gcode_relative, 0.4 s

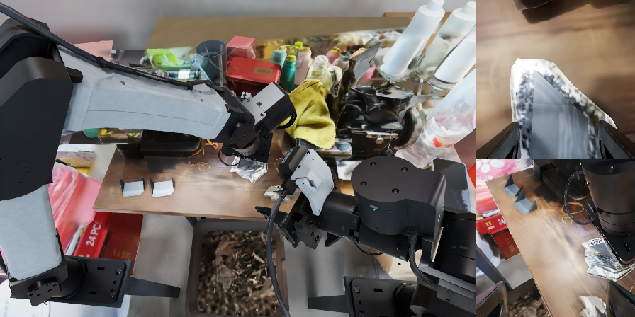R 144 -64 141, 43 76 -49, 87 -49 0, 71. L 315 -17 19, 44 -7 -90, -17 -99 0, 54. Camera -14 -29 515, 51 7 -86, 7 -100 -4

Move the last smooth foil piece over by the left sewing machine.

T1 G91 G1 X0.0 Y0.0 Z0.0 A0.0 B0.0 C0.0 S71.5
T2 G91 G1 X2.3 Y-2.3 Z3.8 A-0.3 B-0.7 C0.1 S49.4
